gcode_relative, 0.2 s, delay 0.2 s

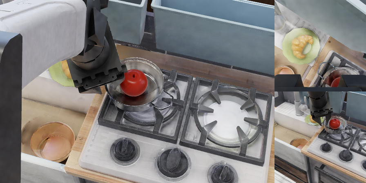R 357 21 43, 45 8 -89, 50 -85 18, 22. Camera 5 -132 595, 54 15 -83, 28 -96 0

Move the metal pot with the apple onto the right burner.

G91 G1 X0.2 Y-0.1 Z1.6 A-0.1 B0.2 C0.0 S0.0
